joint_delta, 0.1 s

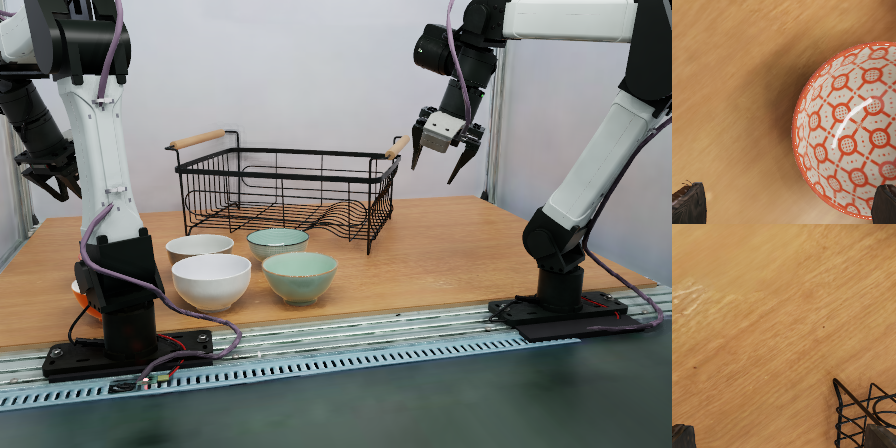R joints 35 63 66 -76 -8 -114, 162 -164 196, 16 29 -95, 47 82 33, 60. L joints 30 98 83 -70 23 70, 320 406 149, 25 -31 -92, -67 -74 6, 60. Camera -742 226 371, 94 -24 -26, -24 -97 0

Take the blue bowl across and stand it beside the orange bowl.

R500500500500500500501 L499507499510504502499
